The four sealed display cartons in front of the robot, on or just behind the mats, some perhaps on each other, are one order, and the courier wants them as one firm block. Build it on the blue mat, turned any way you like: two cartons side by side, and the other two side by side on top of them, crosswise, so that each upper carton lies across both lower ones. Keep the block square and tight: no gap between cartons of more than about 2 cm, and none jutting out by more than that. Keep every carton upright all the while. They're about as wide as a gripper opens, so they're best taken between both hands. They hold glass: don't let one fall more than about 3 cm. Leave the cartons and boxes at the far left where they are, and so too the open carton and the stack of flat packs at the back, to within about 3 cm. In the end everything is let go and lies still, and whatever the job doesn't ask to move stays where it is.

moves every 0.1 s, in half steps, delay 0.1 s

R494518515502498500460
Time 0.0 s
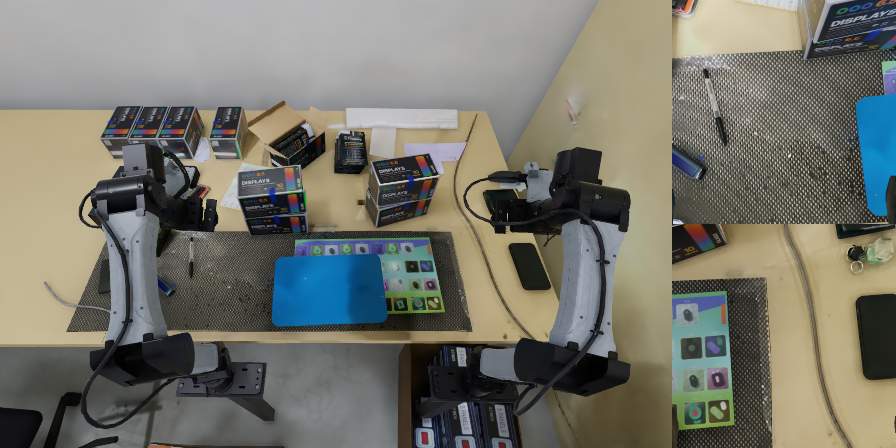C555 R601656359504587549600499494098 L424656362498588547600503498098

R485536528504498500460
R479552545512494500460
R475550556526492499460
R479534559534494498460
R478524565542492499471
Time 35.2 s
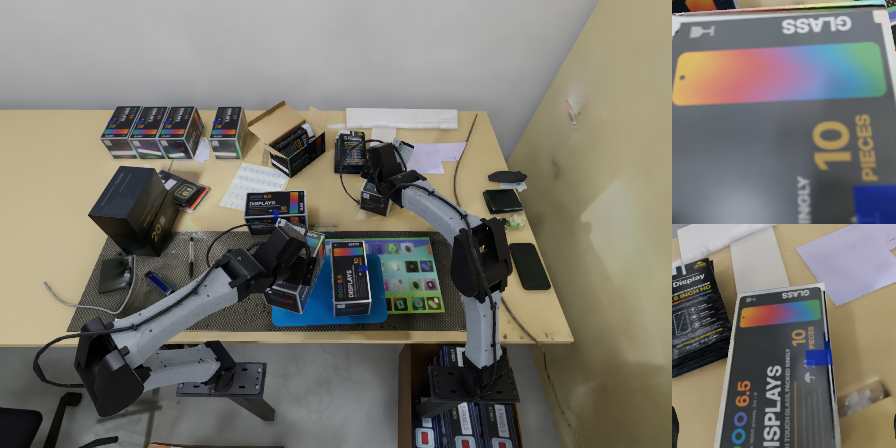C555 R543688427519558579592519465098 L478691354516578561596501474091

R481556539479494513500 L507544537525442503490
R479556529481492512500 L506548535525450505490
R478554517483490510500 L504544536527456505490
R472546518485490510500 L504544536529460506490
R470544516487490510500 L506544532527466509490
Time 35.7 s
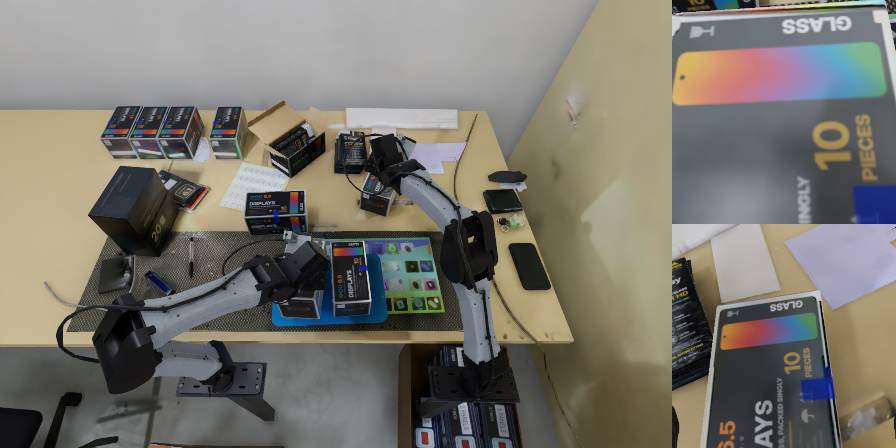C555 R546693436520562575590519460098 L483700353505579561600499494091

R471544510489490509500 L498534532528470511490
R470542506489488509500 L496528535530474512490
R470540506489488509500 L494524535530478514490
R471538508491488509500 L492524535528482515490
R471538508491488509500 L492524533528484515490
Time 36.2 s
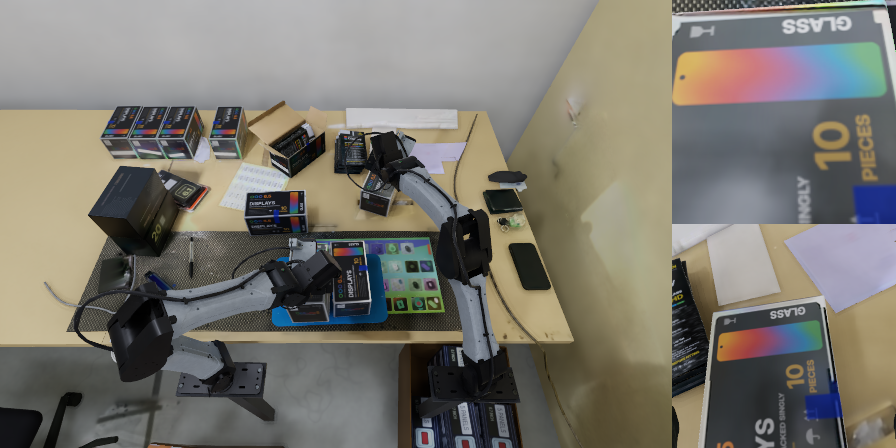C555 R547694439521563574589519459098 L486705352502579561600497502091

R470538506491488509500 L494524533528486515490
R469538508491488509500 L496524533526486517490
R468536506491488509500 L498522531526486515490
R466534502491488509500 L496516531526486515490
R466534498491486509500 L496514531526488513490
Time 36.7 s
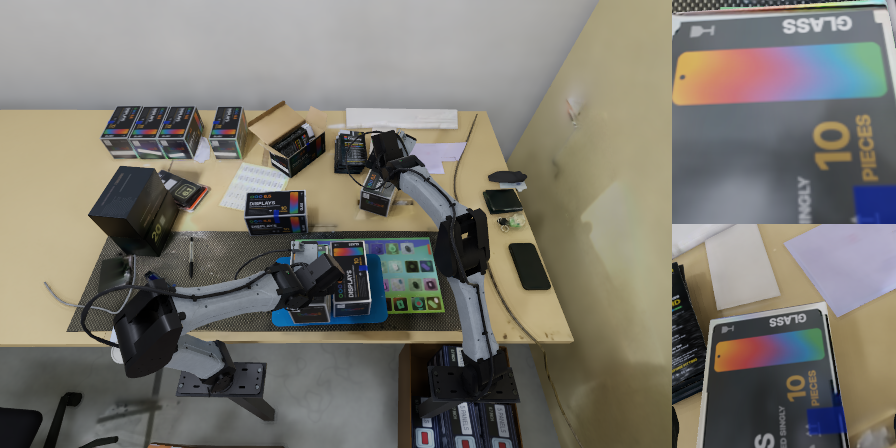C555 R547695441521563574589519459098 L486708352500578562600498503091

R465534496491486509500 L496514529524488513490
R465532496491486507500 L496514529524488513490
R467532496491488507500 L496514529524488513490
R471530498491488507500 L494514529524488513490
R475522497493492505500 L493512527522488511490
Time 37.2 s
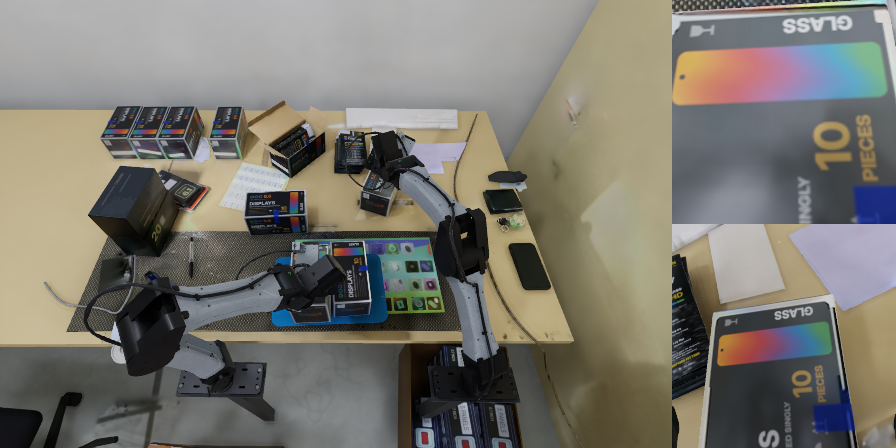C555 R546698441518565574590520461098 L487709353498577564600499504091

R481510496497494504500 L489506524519490510490
R490498497 L488502520515492508490
R496494499 L490500513511494509490
R498494500 L489496509509496507490
R500494500 L491496507507498507490
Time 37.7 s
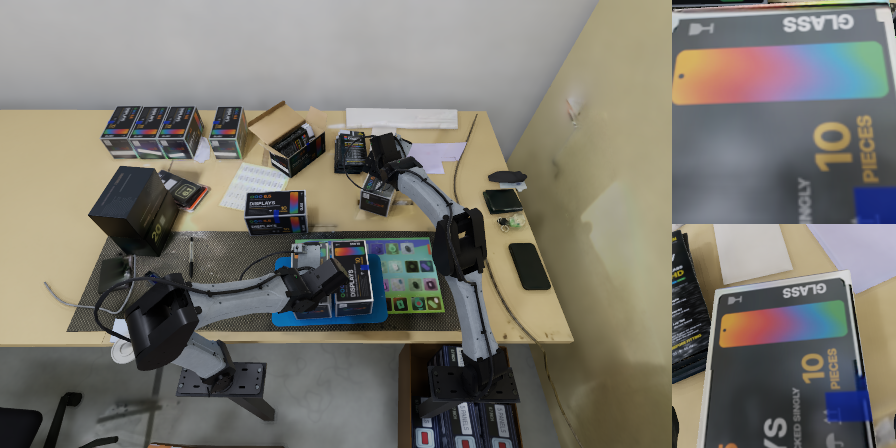C555 R544701441514568572590521463098 L487710355495573568600501507090

R500494500 L491496505505498505490
R500494500 L491496505505498505490
R500494500 L493496505
R500494500 L494496503
R500494500 L494496503
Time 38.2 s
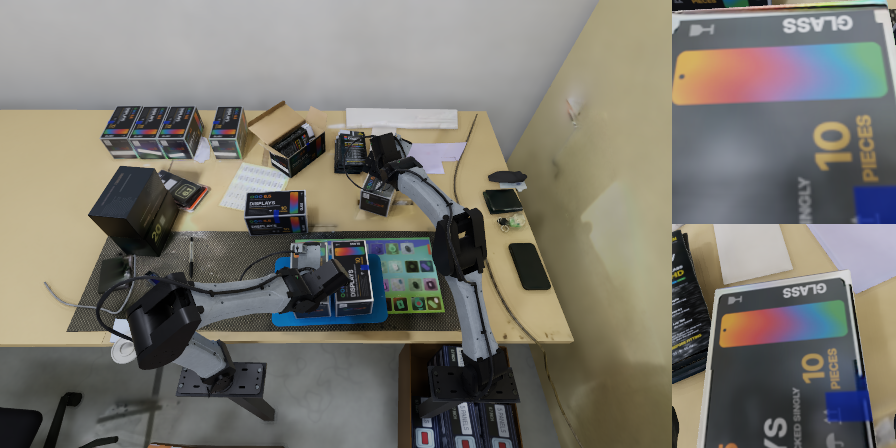C555 R544701441514568572590521463098 L486710356493571570600502508090

R500494500 L496496500
R500494500 L496496500
R500494500 L498496500
R500494500
R500494500
R500494500
R500494500
R500496500
R500494500
R500494500
R502496500
R502496500 L498498500500500500514
R502496500 L498500500500500500509
R502496500 L498500500500500500508
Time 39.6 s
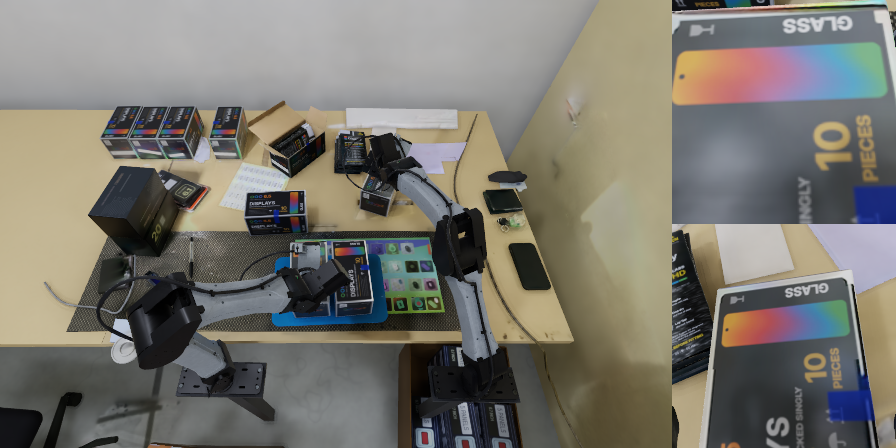C555 R544701441514568572590521463098 L486710356491570571600503509094

R502496500 L503506496
L503506490494504481500
L503500490492504465500
L504498487494506450500
L508506487491508445500
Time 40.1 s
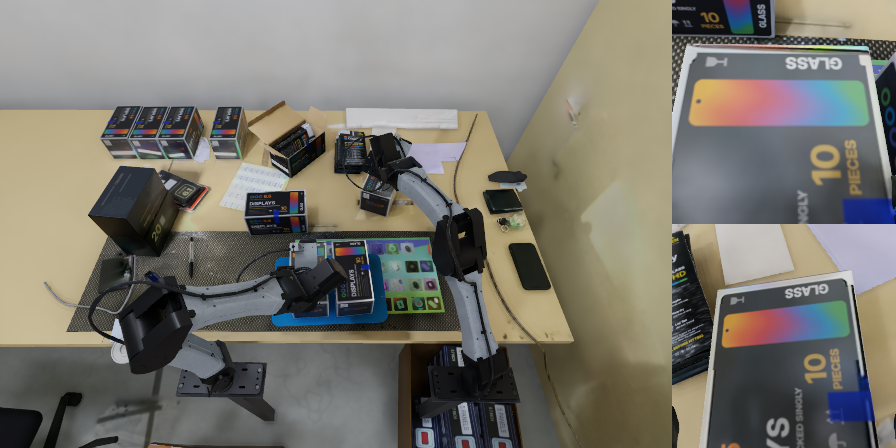C555 R544700441514568572590521463098 L485706358497566575599494510098

L510520483487510445500
L514524482487512443500
L520524481487512457500
L526524481486512469500
L534526482486512482500
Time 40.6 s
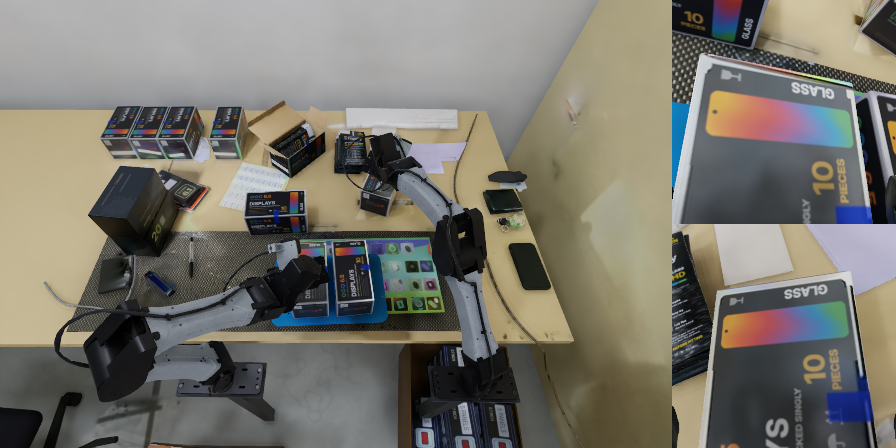C555 R544700441514568572590521463098 L483702358515562577593466509098

L532530482484510488500
L538532483484512488500
L540532485485510490500
L540530483484512488500
L540524483484512486500
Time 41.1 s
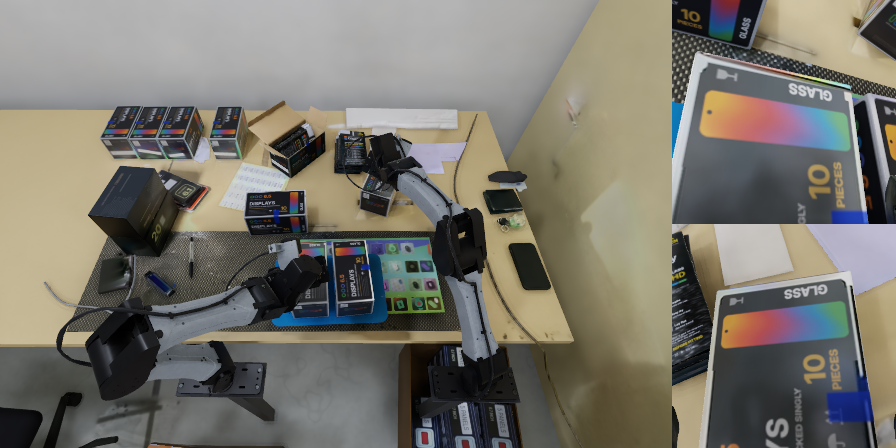C555 R544700441514568572590521463098 L483703358514562577593465511098

L538510481488512483500
L532502480490514481500
R500496502 L528476480497514474500
R500492504 L524450481502512466500
R500506504498500496500 L522428481507514459500
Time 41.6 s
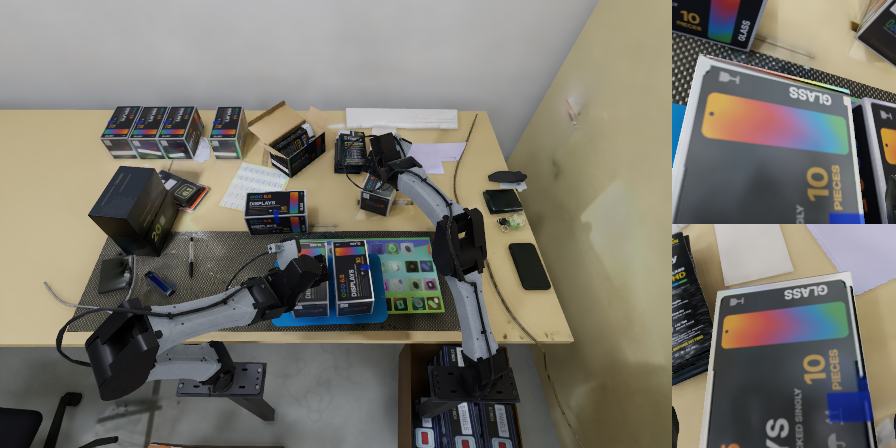C555 R544700441514568572590521463098 L483701358516560579592461511098

R500520504496500497500 L520424481507514461500
R500530502494500497500 L518454482502514471500
R500546500489500495500 L510472499492520487500
R500558500487500494500 L504478516486528498500
R500558500489500493500 L497480525481540508500
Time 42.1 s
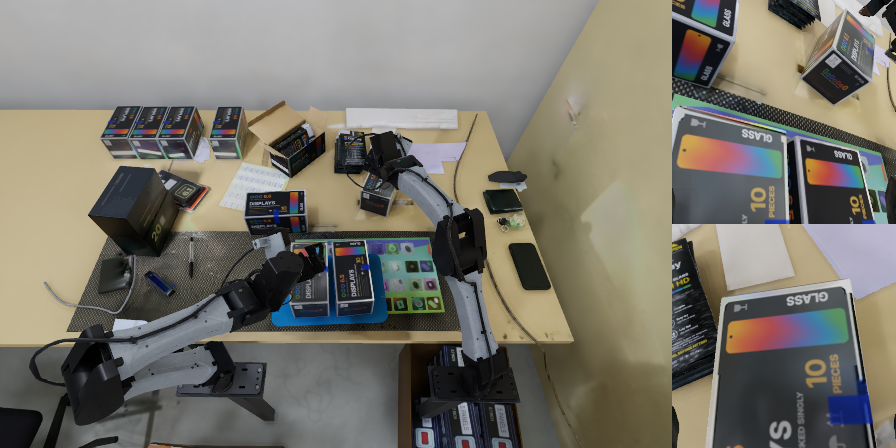C555 R544699442515567573590521462098 L482686359526548584584445505098

R498558502489500495500 L501486520478552517500
R498560502489498495500 L507504509475564525500
R498560502489498495500 L513518504473570530500
R498560502489498495500 L514530502471574530500
R498560502489498495500 L516530500471576530500
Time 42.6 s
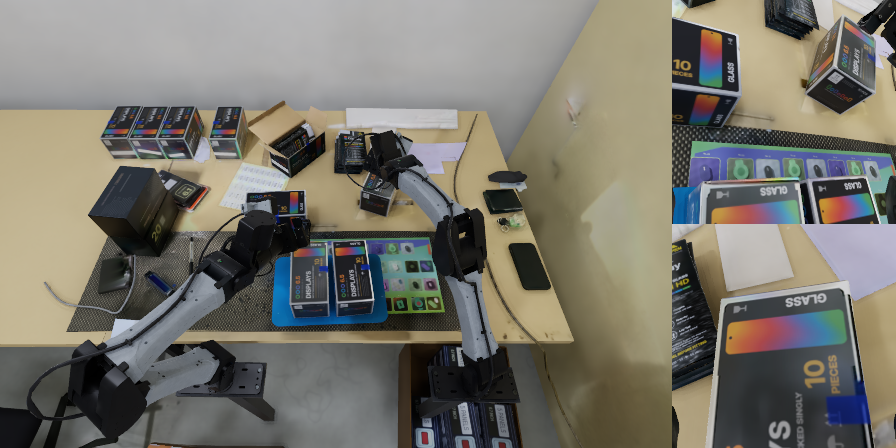C555 R544698442515567573590521462098 L475676370532554578589456495098

R498558502489498495500 L516526500475576527500
R498546500492498497500 L516524500477576525500
R498522500 L512526500479574523500
L510528501481572523500
R498492500 L508532501482570520500
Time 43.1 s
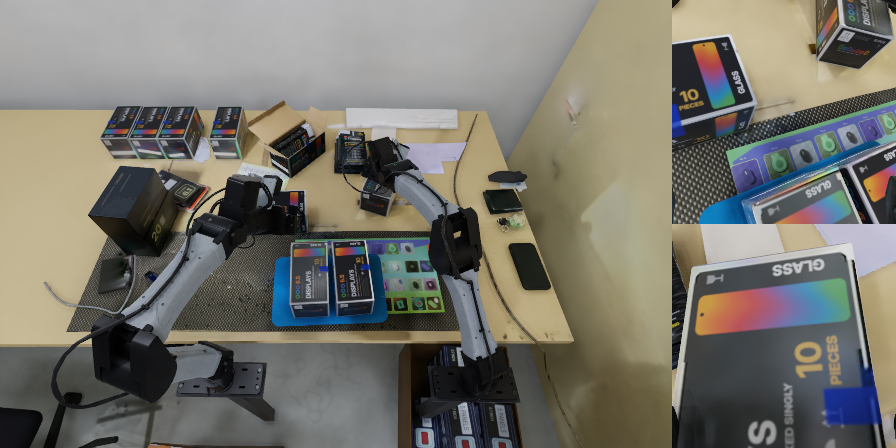C555 R544707442516570569591517461098 L471675379539568563592476469098

R498492500 L508532501482570518500
R490494503 L507536505484568518500
R481494508502496502500 L507536505486566516500
R473494511504496501500 L506542503486566516500
R467502508502494502500 L506544503488564514500
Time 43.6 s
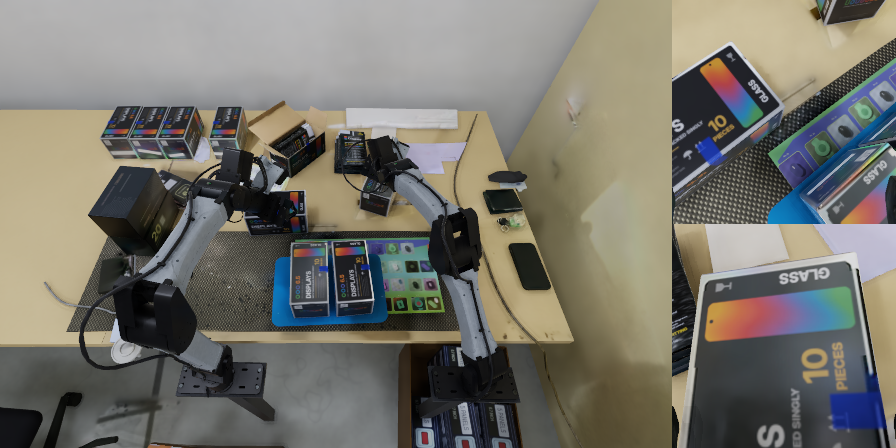C555 R543705443516569571591518462098 L467677388540577550582495443098

R472512503 L507546505490564513500
R474514503 L507548505489562511500
R476520503 L507548505491560509500
R480528501 L507550505491560509500
R486534502496496499500 L504554503493558507500
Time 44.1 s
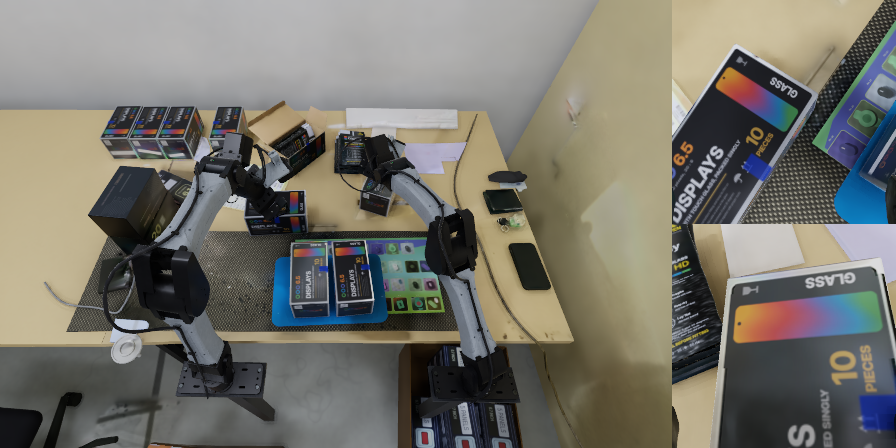C555 R540704444515568572591519463098 L464682396537583541560512421098

R484538502 L505554505493558507500
R484542502494498499500 L501556506495558507500
R486546502494498499500 L501556508497556506500
R488550500491498495500 L499556506497552504500
R491556495489500491500 L500554504494546501500
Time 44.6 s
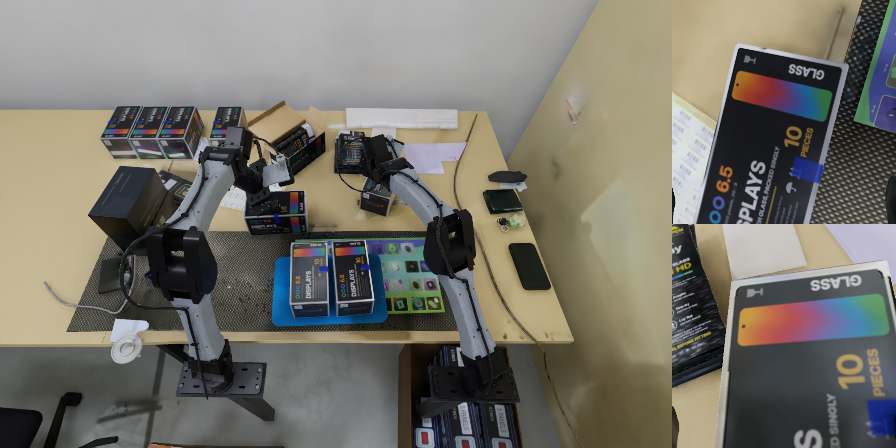C555 R540704444515567572591519463098 L461687403536586537531526408098

R493556495486500488500 L502550502494538499500
R495558491484500488500 L503546496489528493500
R498558486482498488500 L507544491487522490500
R500558484483498490500 L507540493484516488500
R500558484483498490500 L509540493482512486500
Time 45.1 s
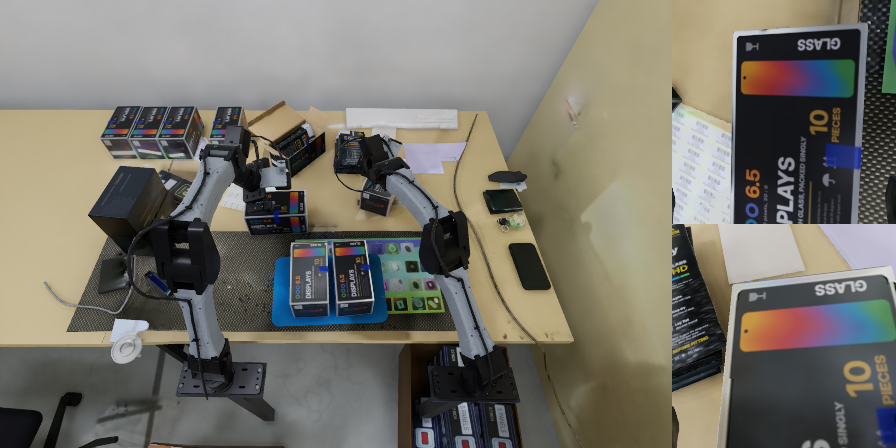C555 R539705446519566572592515462098 L458691407535587536512534407098

R500558484483498490500 L511540493482510484500
R502558484482498488500 L511542489480510484500
R502558482483498490500 L512542486480508484500
R502556484483500492500 L514538482480508482500
R502556484483500492500 L515534478480506482500
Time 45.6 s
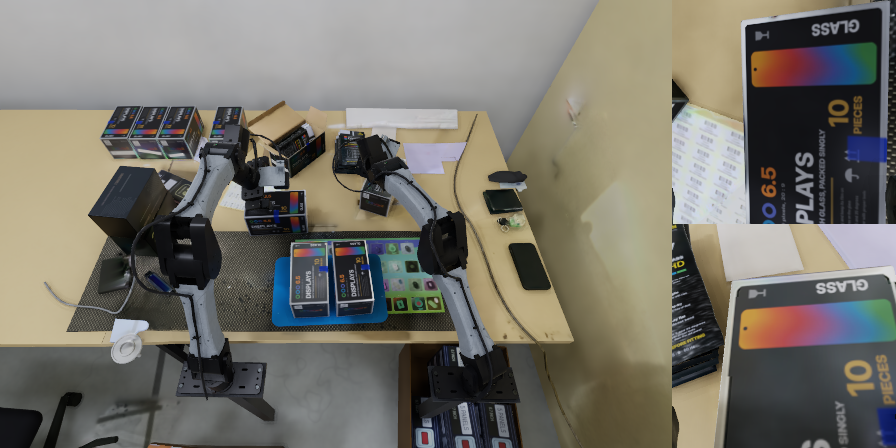C555 R539705446520567572592512463098 L456693410534587536508535407098

R502556484483500492500 L517532476480506482500
R502556484485500494500 L517532476480504482500
R502552484485500496500 L519532475479504480500
R502550484486500498500 L519532475477504481500
R502548486488500498500 L519530475480504482500
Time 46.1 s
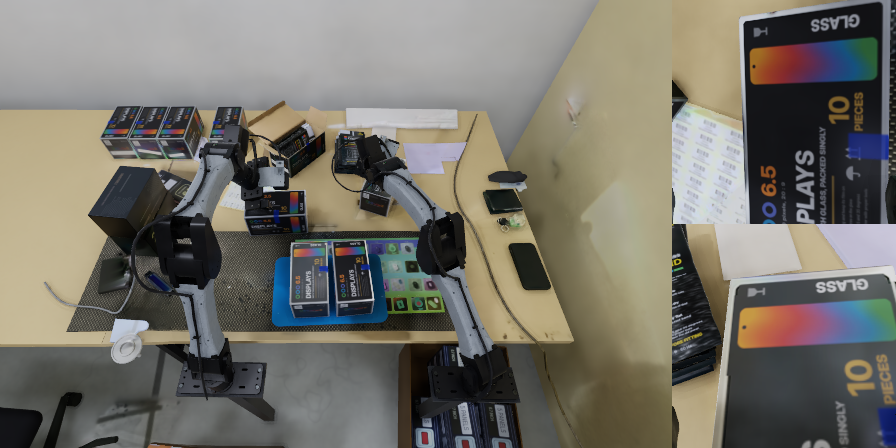C555 R539706446522566571592510463098 L456694411534587535508535407098

R502546486488500498500 L522520479484504482500
R502546486488500498500 L522504483490504485500
R502544486486498498500 L519496490494504487500
R502544486486498498500 L513496494497502490500
R502544486486500498500 L508496497
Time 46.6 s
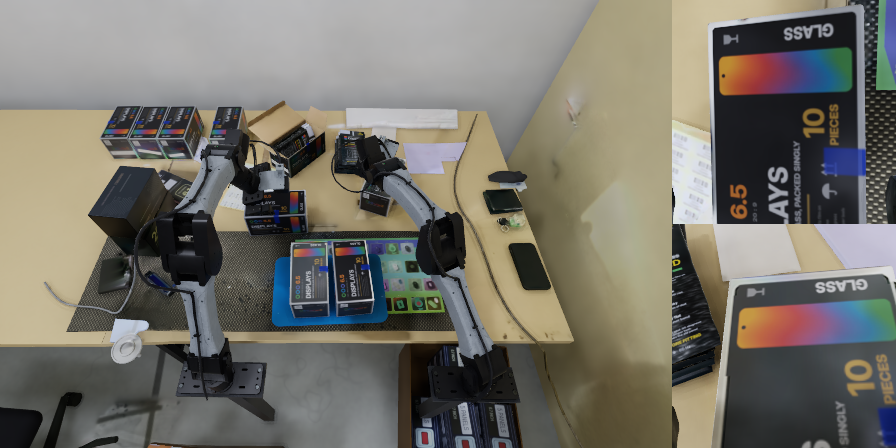C555 R539706446522566572592509462098 L457697408540587528508527404098

R502544486486500500500 L504498501
R502544486486500500500
R502544486486498500500
R502544486486498500500
R502544486486498500500
R502544486486498500500
R502544486486498500500
R502544486486498500500
R502544486486498500500
R502544486486498500500
R500500500500500500500 L500500500
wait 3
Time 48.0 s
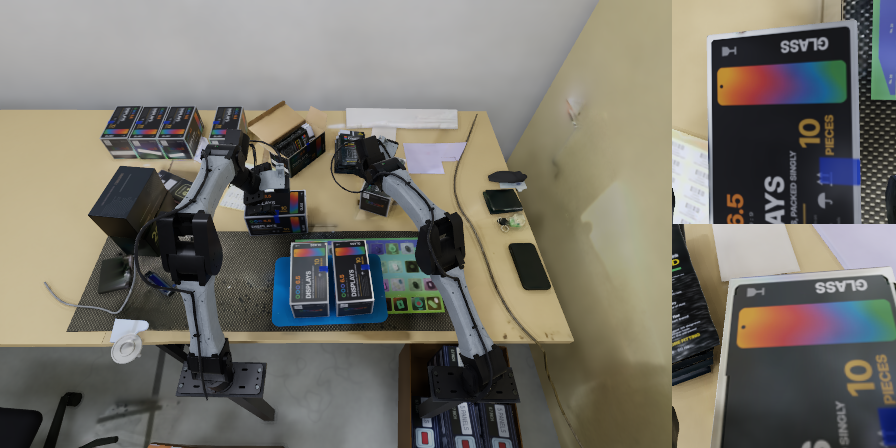C555 R539706446523566572592508462098 L458697408542587527509526404098

R500494496501498510500 L500498488
R501488490502498520500 L499498478
R502478486503496528500 L500496468
R500472482502494534500 L499486464
R505472479500496530500 L499468446505502495500
R515474478497500525500 L501456429507502489500
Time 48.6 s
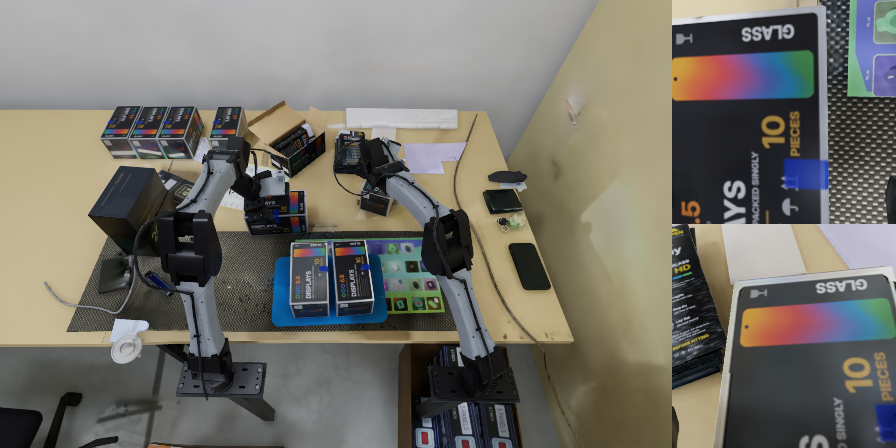C555 R539705445518564574592516465098 L458701403542588522509520402098

R518476480496502517500 L502458433506502487500
R522480479494504513500 L503470431504502481500
R526482479493504509500 L507484429501504478500
R531484478493506509500 L510496416497504476500
R530492478491506507500 L512498416499506474500
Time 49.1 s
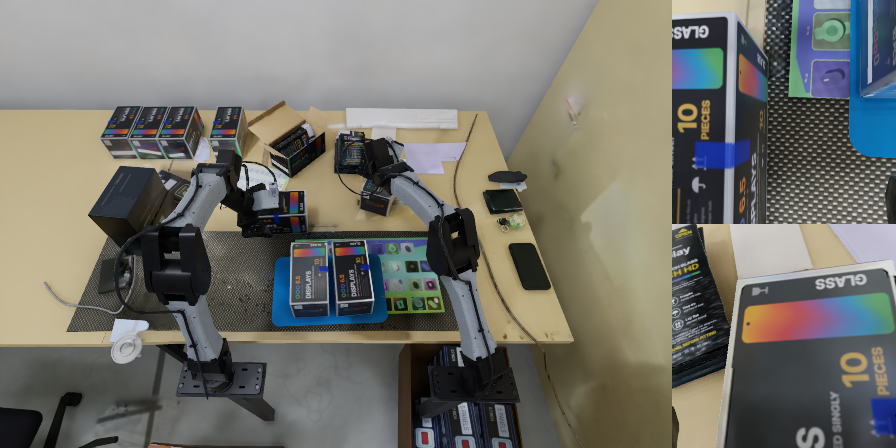C555 R540704444513565575592521466098 L456700389547586518511514402098

R530500480491506505500 L512500418500506472500
R528506482490506503500 L514502420500506472500
R528510482488506503500 L514510422500508472500
R528514482488506503500 L517514423502508471500
R528518482488506503500 L517516423502508471500
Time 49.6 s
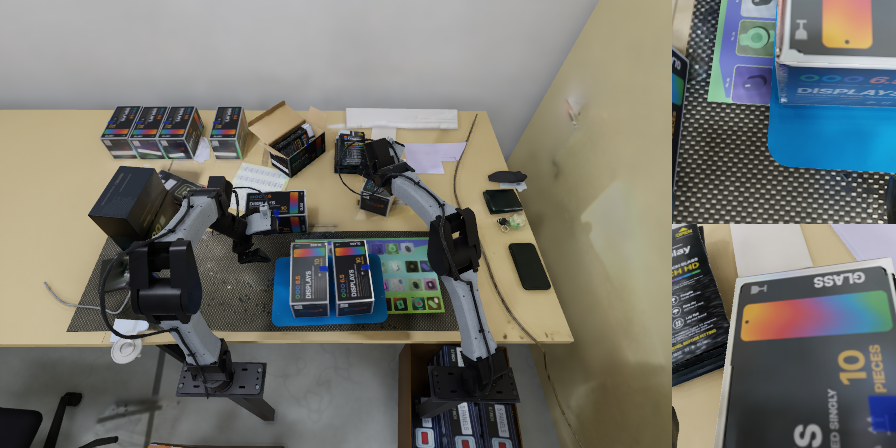C555 R540704444512565575592521466098 L456706372558581511514503401098

R528518480488506503500 L517518423505508473500
R528518480486506504500 L517518425507508475500
R528518482486506504500 L516514437507506479500
R528518480486506504500 L517512445510506483500
R528518480486506504500 L516510450513506488500
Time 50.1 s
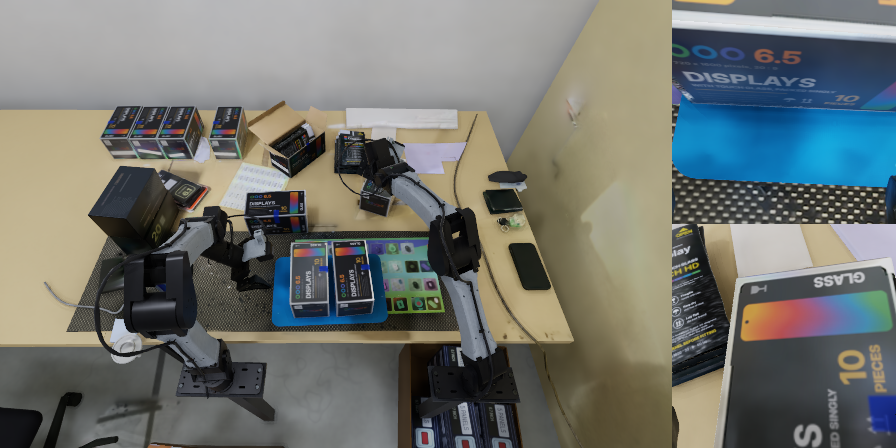C555 R540704444512565575592521466098 L457714357567574505513495401098

R528518482486506504500 L532520466513506490500
R528518482486506504500 L544526484513504492500
R528518480486506504500 L555530501513504492500
R528518482486506504500 L561532504511502493500
R518518486488506503500 L547522506507500493500
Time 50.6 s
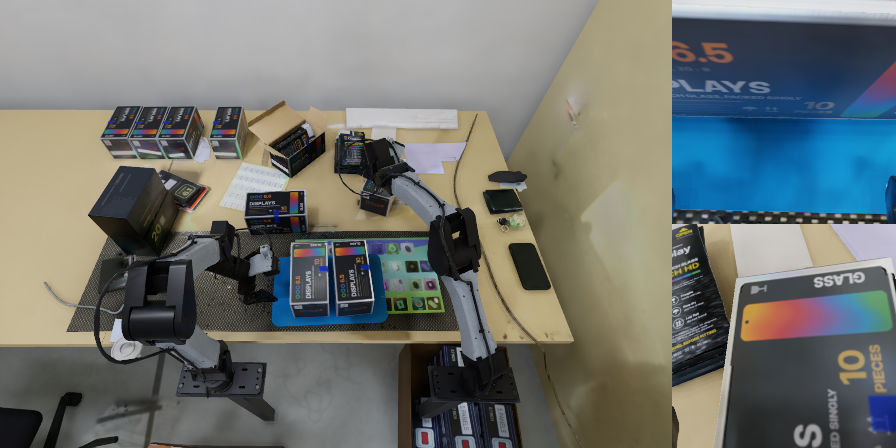C555 R540704444512565575592521466098 L462720352568573506511498401098

R511518489490504503500 L535516504505498493500
R501516492491502505500 L525508503503500494500
R493516495493502505500 L524506495501500494500
R494518497493502505500 L527504491499502494500
R496518499493502505500 L533502488499504494500
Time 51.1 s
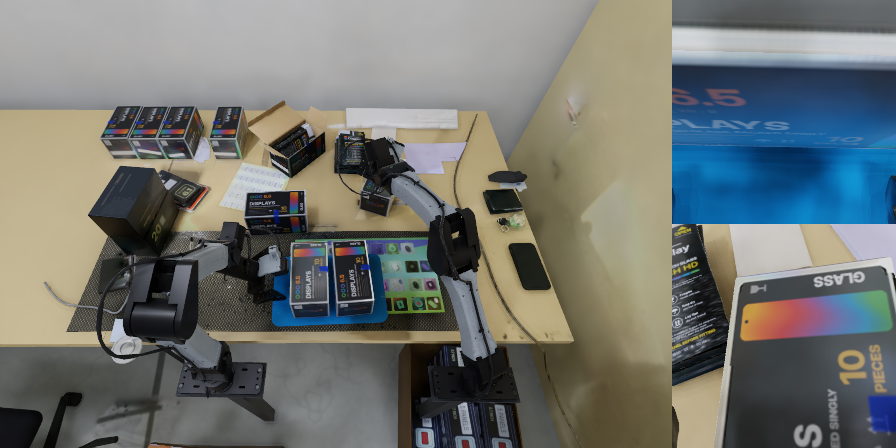C555 R540705444513566574592521466098 L466723354569572510513501401098

R496522499495502505500 L539502487499504494500
R496526499495502505500 L541502489
R494530499495502505500 L539504489
R492534499495502505500 L535504492
R492540499493500505500 L527504493
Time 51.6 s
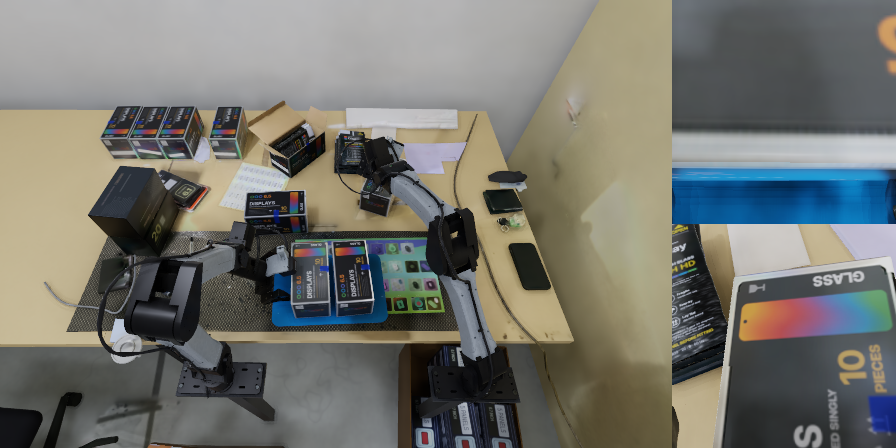C555 R540705444514566574592520465098 L472723354570571508512500401098

R492544499491500507500 L519502494
R494548497488500500500 L515502492
R498554496485502492500 L513502492
R499558494484502488500 L513502492
R503562492482502482500 L513502492
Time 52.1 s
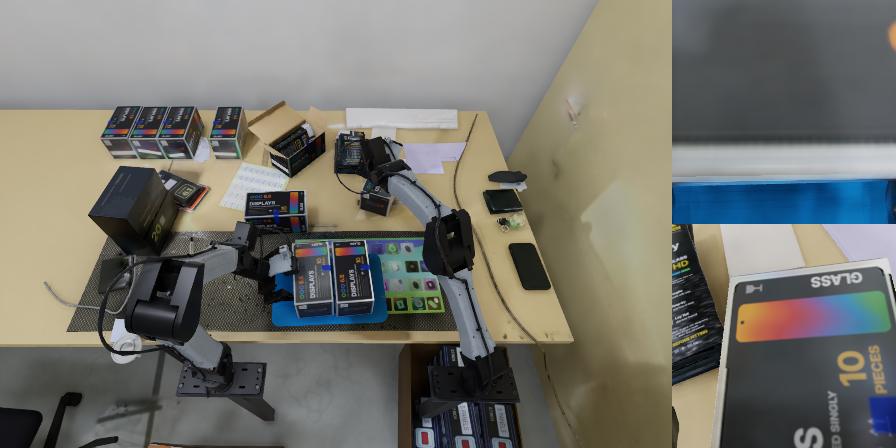C555 R540705444518566573592515463098 L473723354569571509513499401098

R505564489477500479500 L513500492
R505562489480498484500 L509498493
R504558487481496490500 L507498493
R502554488484496498500 L503496494
R502554488484496500500 L503496494
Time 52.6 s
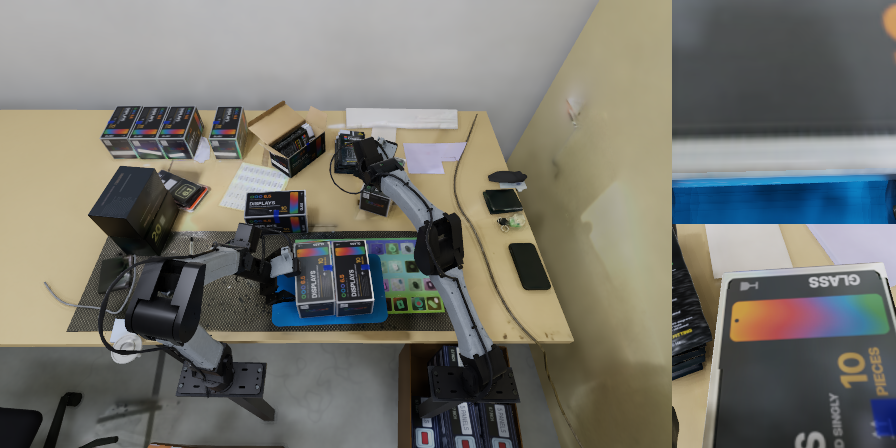C555 R539707445526565571592505461098 L474724354570571509512501401098

R504554487484498500500 L503496494
R504554487484498500500 L503496494
R502554488484498500500 L503496494
R504554487484498500500 L501496494
R504554487484498500500 L501496496
R504554487484498502500 L501496496
R502554488484498502500 L502496498
R502554488484498502500 L502496498
R502554488484498502500 L502496500
R504554487484498502500 L500496500
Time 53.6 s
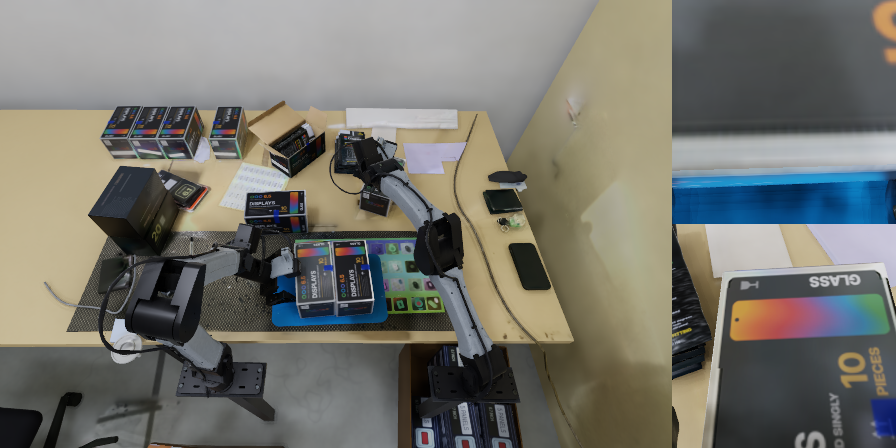C555 R539707445526565571592505461098 L474724353570570509512500401098

R502554488484498502500 L500496500
R502554488484498502500
R502554488484498502500
R500500500500500500500 L500500500
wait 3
R502494498499498510500 L492498499
R501484496498498518500 L486496500
R503474492497498527500 L480494499
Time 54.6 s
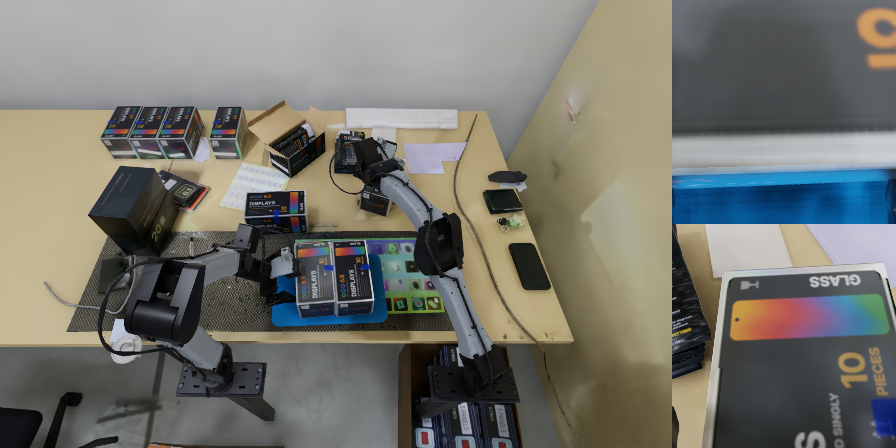C555 R539707445527565571592504461098 L474723353571570508511501401098

R497464488496496533500 L474494499
R508462485499496536500 L452480500
R518462482501498536500 L430468503499496504500
R528464478504500536500 L435452524499494508500
R536468479506502533500 L451438542501498510500
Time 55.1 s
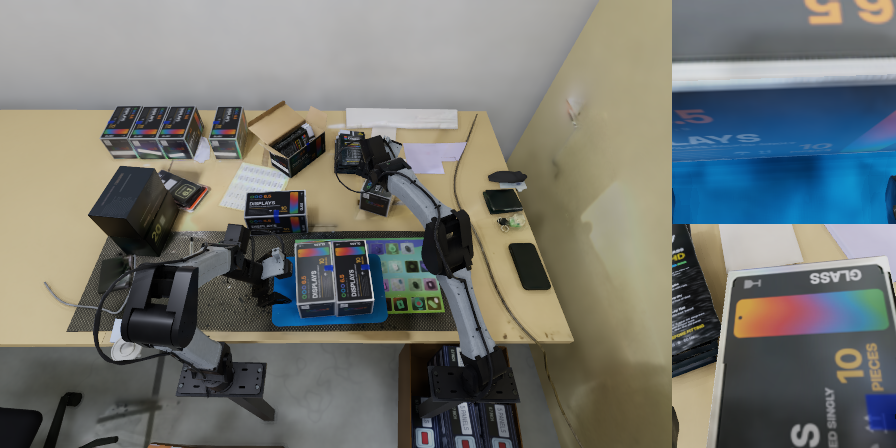C555 R540705443516568571592516464098 L469719352573568508510501401098

R532476486505504526500 L465438555504498516500
R529482490502506520500 L463444559503496522500
R527488493500506512500 L461460555499492526500
R527496493499506510500 L455472562498490531500
R525504493499506508500 L452482569496490533500
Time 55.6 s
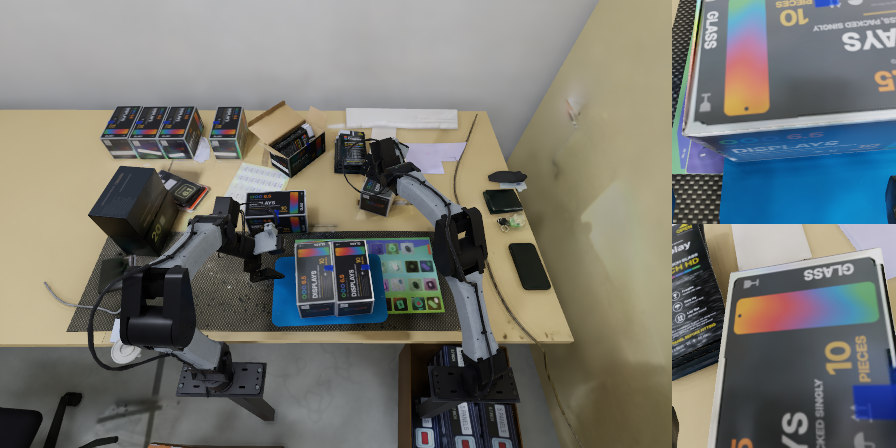C555 R541704442508567574591526467098 L467703363571569514508511401098

R526512495499506508500 L451488573496490535500
R526520495497506506500 L451490579499488536500
R524526495495506507500 L452496583501488536500
R524534495495506507500 L454500584501488536500
R524536495495506507500 L455510590501488536500
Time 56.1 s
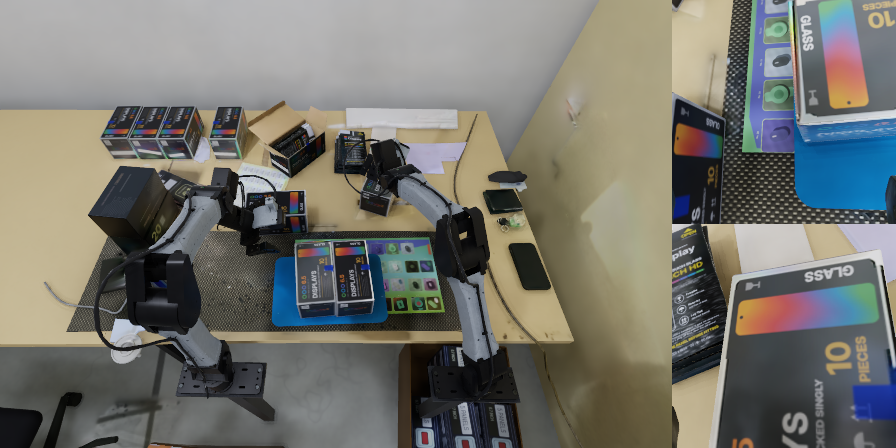C555 R541704442507566575590528467098 L464694377563575520509519402098

R522538495493506507500 L457518594501488536500
R522542495493506505500 L461522594503488536500
R522542495491506505500 L463528589500488534500
R522542495491506505500 L462532579500488530500
R521542493491506505500 L463534571500488528500
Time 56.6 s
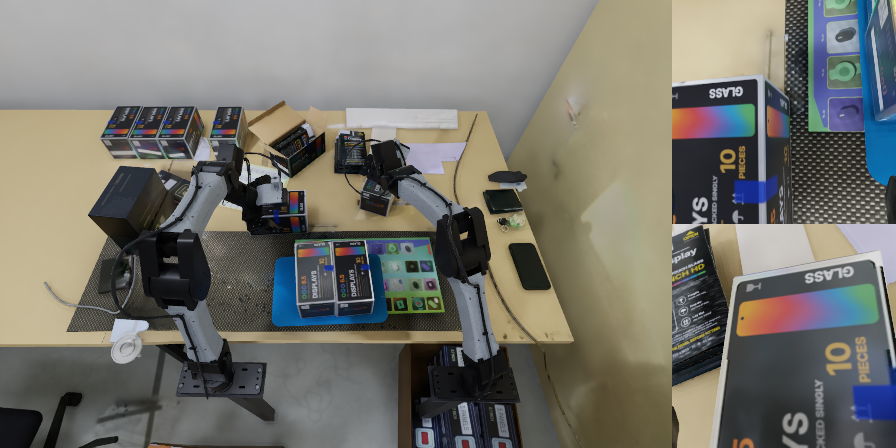C555 R541704442507565576590529467098 L462692394553581526508526404098

R522542495491506505500 L463534559497488525500
R521542493491506505500 L466532549497490523500
R521542493491506505500 L467530544497490521500
R521544493491506505500 L467532538496490519500
R521544493491506505500 L469532538496490519500
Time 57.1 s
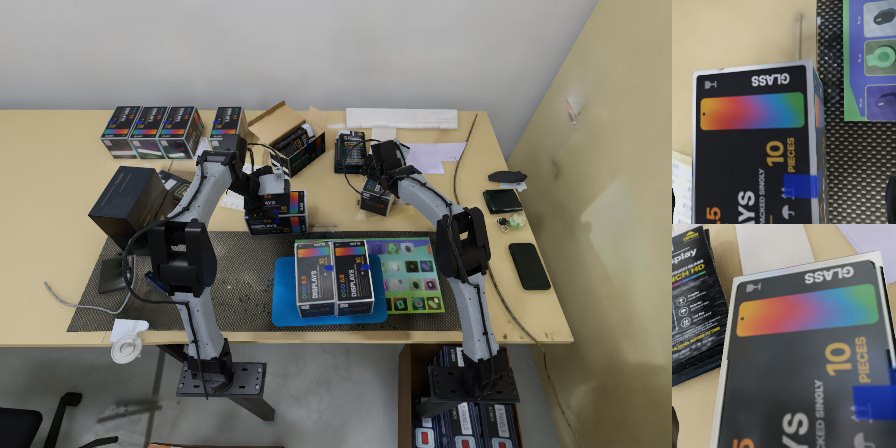C555 R541704442507565576590529467098 L461693402549583528508528404098

R521544493491506505500 L468534536494490517500
R521544493491506505500 L468532536494492517500
R521544493491506505500 L468532536496492517500
R521544493490506503500 L468532530496492517500
R521544493490506503500 L467532524496490517500
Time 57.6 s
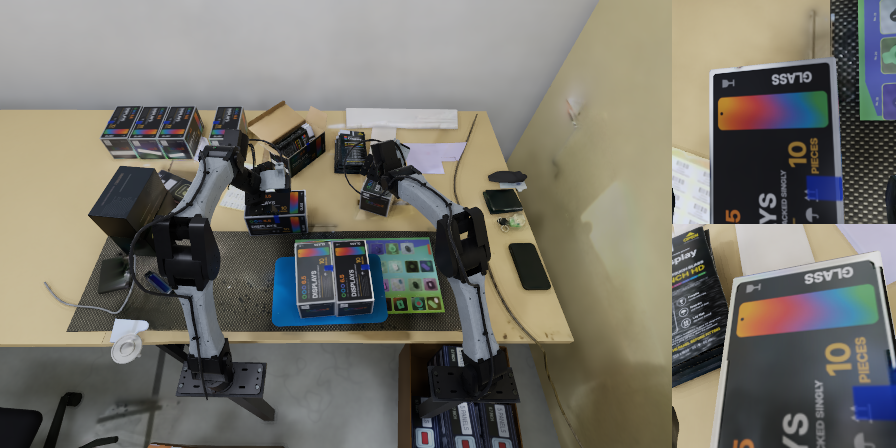C555 R541704442507565576590529467098 L461693405549583528507528404098

R521544493490506503500 L467532522496490517500
R521544493490506503500 L467532522494490517500
R521544493490506503500 L467532522496490517500
R521544493490506503500 L467532522496490517500
R523544493490506503500 L470530516496492515500
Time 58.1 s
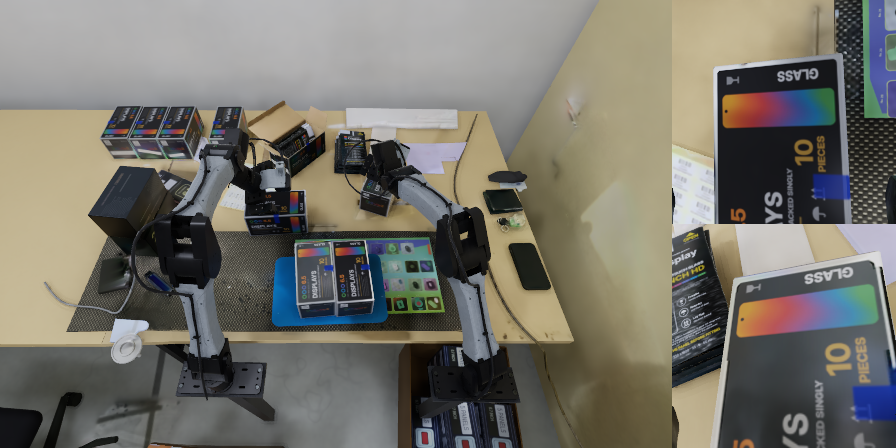C555 R541704442507565576590529467098 L461694406547584527507527404098

R521544493490506503500 L475520513497492510500
R521544493490506503500 L483506508499494506500
R521544493490506503500 L490500503
R521544493490506503500 L492498503
R521544493490506503500 L496500500
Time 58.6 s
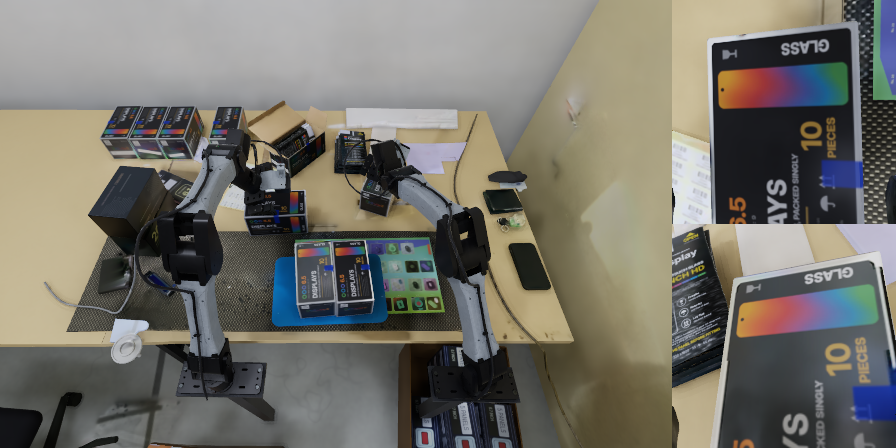C555 R541704442507565576590529467098 L459697408542587527507527404098

R521544493490506503500 L496502499
R521544493490506503500
R500500500500500500500 L500500500500500500500
L500500500
hold
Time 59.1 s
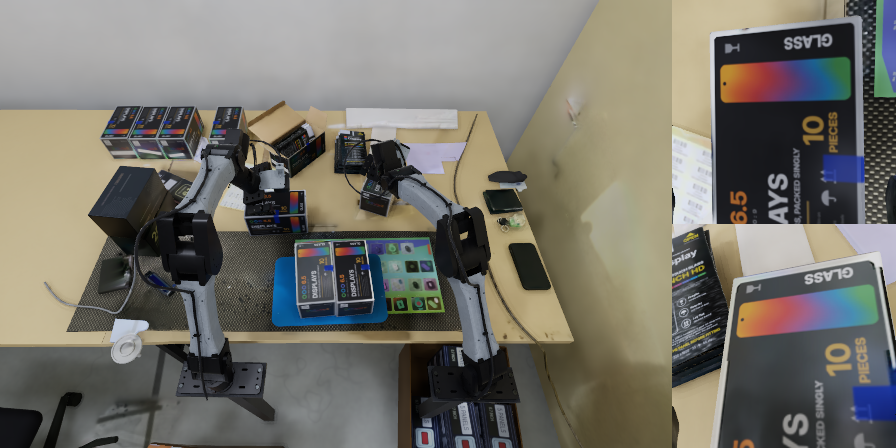C555 R541704442507565576590529467098 L458697408541587527508526404098

R504502501
R509480505494504501500
R509460509490506501500
R513444506492506501500
R514432498496506502500
R520432496
R524434497506504503500
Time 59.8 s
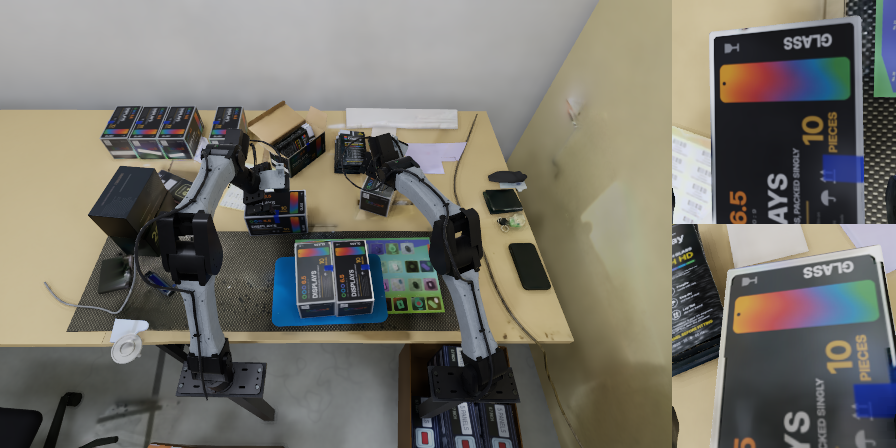C555 R541704442509572569590523464098 L458697408541587527508526404098

R523432505512504502500
R525434505515504504500
R529436504515504504500
R529436504515504504500
R525430507515504504500
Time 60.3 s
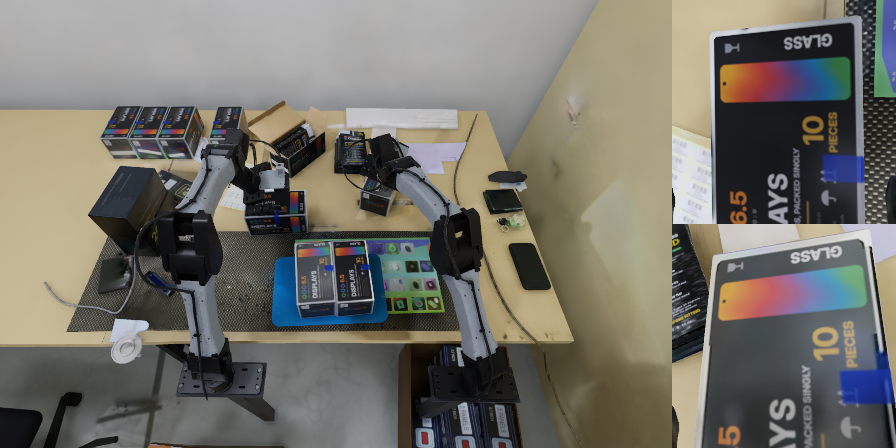C555 R542707440510574566591521463098 L458697408541587527508526404098

R516402518523504507500
R513396521525504507500
R513396521525502507500
R513396521525502507500
R513398521525504507500
R510400519525502505500
